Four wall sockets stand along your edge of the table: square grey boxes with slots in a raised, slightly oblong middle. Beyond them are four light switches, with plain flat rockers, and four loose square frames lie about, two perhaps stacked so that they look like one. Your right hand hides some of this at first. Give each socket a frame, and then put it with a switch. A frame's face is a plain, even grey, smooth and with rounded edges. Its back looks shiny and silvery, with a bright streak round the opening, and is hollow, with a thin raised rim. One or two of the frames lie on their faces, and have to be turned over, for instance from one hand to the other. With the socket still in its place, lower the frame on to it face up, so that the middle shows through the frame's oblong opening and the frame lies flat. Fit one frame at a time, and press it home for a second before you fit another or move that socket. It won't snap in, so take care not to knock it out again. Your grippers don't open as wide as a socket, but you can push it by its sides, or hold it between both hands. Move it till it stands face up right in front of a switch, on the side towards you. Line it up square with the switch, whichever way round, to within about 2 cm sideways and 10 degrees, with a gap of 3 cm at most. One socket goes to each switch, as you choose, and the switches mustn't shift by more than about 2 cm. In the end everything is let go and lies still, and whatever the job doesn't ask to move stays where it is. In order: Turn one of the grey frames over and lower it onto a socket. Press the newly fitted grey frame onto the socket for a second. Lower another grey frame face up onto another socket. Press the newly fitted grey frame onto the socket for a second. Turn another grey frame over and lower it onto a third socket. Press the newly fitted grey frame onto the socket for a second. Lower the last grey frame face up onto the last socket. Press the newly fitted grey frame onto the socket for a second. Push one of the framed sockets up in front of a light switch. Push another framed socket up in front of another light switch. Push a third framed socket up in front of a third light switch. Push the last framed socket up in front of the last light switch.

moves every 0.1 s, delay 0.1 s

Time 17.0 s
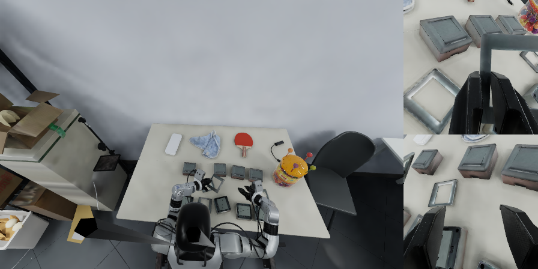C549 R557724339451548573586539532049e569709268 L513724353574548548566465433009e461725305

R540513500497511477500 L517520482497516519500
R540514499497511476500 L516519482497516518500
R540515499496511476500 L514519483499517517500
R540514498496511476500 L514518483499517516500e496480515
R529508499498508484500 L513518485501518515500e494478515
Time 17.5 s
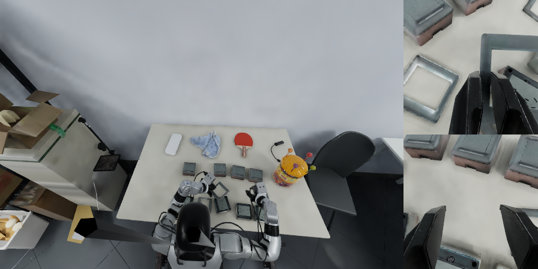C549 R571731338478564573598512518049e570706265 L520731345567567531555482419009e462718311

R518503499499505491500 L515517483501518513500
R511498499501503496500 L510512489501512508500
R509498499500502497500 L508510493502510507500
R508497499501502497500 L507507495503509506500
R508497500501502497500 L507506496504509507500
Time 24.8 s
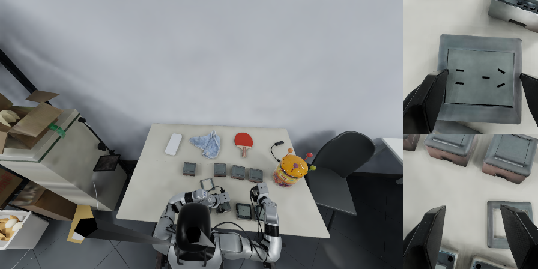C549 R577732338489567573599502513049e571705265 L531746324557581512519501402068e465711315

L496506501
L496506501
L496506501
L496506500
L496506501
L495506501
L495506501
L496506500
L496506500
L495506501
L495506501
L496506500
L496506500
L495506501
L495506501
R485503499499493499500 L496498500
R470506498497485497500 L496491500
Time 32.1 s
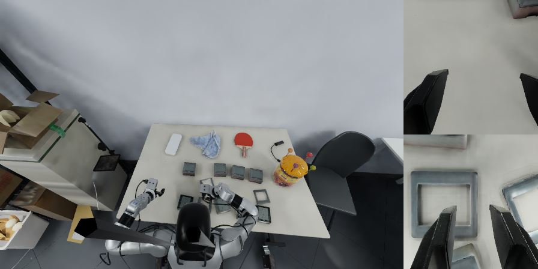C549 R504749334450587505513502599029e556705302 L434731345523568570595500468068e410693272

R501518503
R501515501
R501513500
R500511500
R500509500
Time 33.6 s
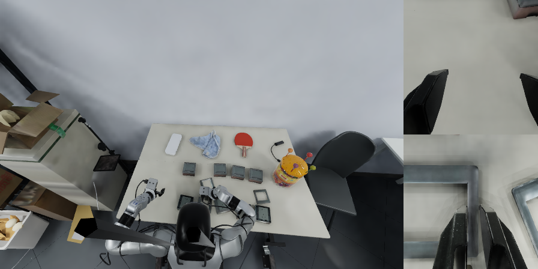C549 R504758335450587506515502599009e554709301 L434731346523568570595500468068e410693272

R501502499
R501502499
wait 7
R501493499
R501486499
R500467499
R498450502
R501447498500503504500
R505452493498508507500
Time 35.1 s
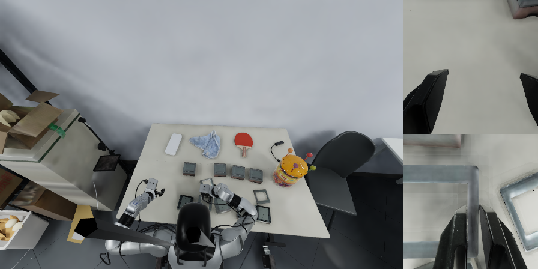C549 R504748336451587507516501599009e556706302 L434731346523568570595500468068e410693272

R507467490497513510500
R509480488497515512500
R510489489497516513500
R511490491498517513500
R509490492499517513500
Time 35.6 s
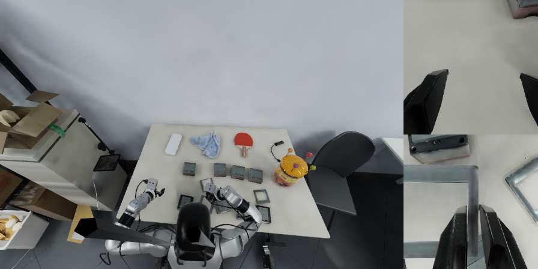C549 R508740329441580512535513593009e560708295 L434731346523568570595500468068e410693272

R507491492499517513500
R501491492499517513500
R497492491498517513500e495521481
R482494497499507505500e487511506
R469495502500496498500
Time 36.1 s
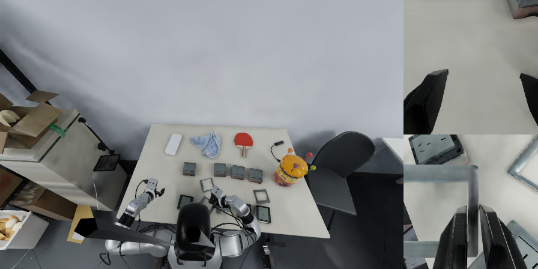C549 R509738326433569527556523580009e559718287 L434731346523568570595500468068e410693272

R463498503500490495500
R465505500498487491500
R464506503499485489500
R472505502499488491500
R474507504499488490500
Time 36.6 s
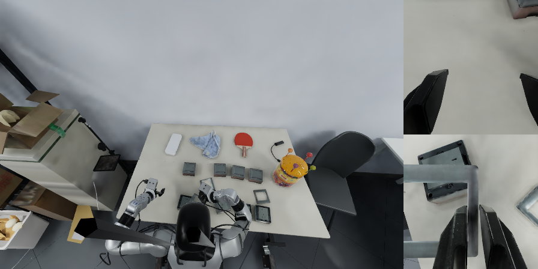C549 R494736329435574519545516588009e550713301 L434731346523568570595500468068e410693272

R472505508501487488500e479470528
R466502511503484488500e473462531
R471506509502486489500
R477507507501489491500
R484509507501493493500
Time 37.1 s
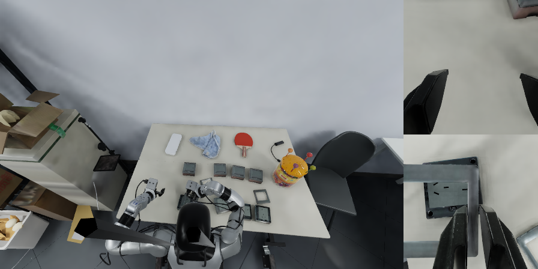C549 R482737333445583508528509596009e541702312 L434731346523568570595500468068e410693272

R488510507501495495500
R491510506502496497500e491489504
R492507506503496498500e493489504
R493505504502497498500
R493504503501497499500
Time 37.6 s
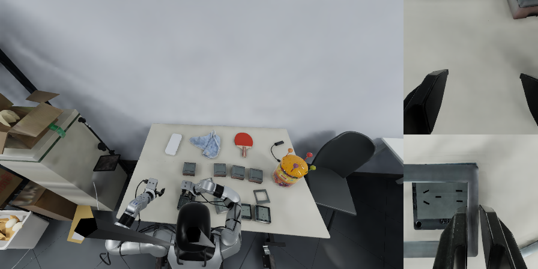C549 R478742335451587505522506597009e535698315 L434731346523568570595500468068e410693272

R492503503501497499500
R493503506502497499500
R494501505502498499500
R496498505503498500500
R497496504
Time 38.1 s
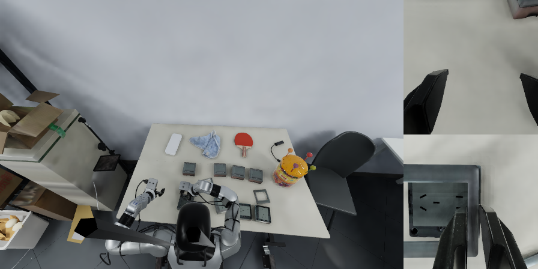C549 R476745335453588503519507598009e532697316 L434731346523568570595500468068e410693272

R497495504
R498495504
R497495504
R498497503
R499498502
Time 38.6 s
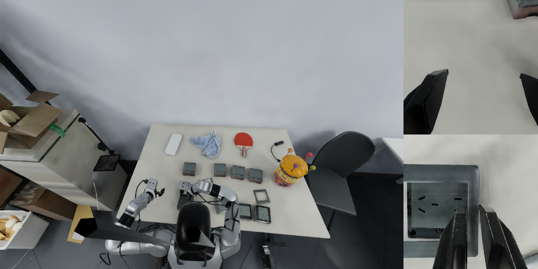C549 R476744336452588504518506598009e532697316 L434731346523568570595500468068e410693272

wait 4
R499503500501501500500
R498506500
R497508500502501500500
R498507500
R499508500
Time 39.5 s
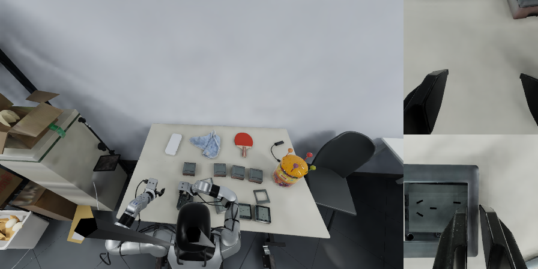C549 R475745336452588505518504598009e532698316 L434731346523568570595500468068e410693272

R500509500
R500508499
R501505500
R501503499
R501502499
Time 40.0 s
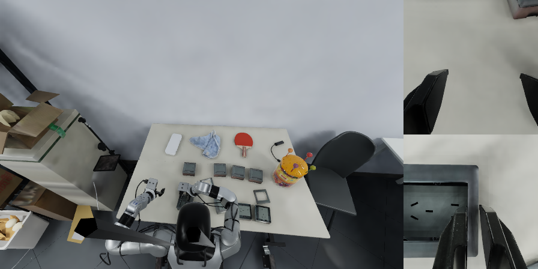C549 R474747336452588506518503598009e531699316 L434731346523568570595500468068e410693272

R501502499
R501502499
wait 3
R501501500
R501501501501501500500
hold
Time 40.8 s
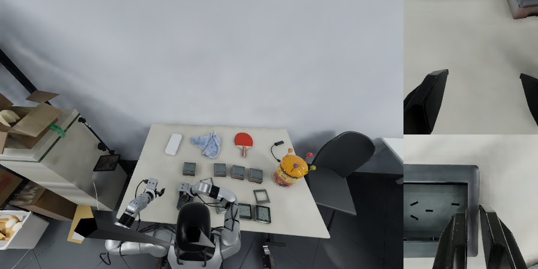C549 R475748336452588506518503598009e531699315 L434731346523568570595500468068e410693272

hold
hold
hold
R500500500500500500506
R500500500500500500506
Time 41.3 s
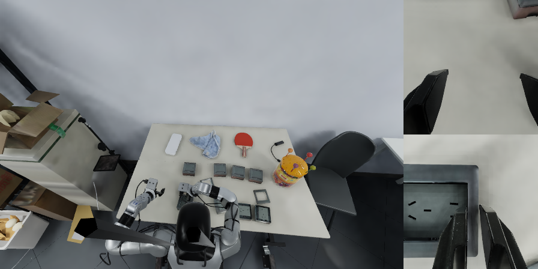C549 R475748336453588507519502598009e532700315 L434731346523568570595500468068e410693272

R500500500500500500505
hold
hold
hold
R500496497500500500520
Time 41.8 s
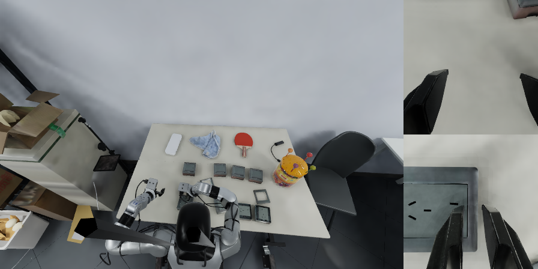C549 R475748336453588507519502598014e532700315 L434731346523568570595500468068e410693272

R500491495500500500520
R499493487500500500529
R498496481500500500519
R497499478500500501528
R497499479499499501519
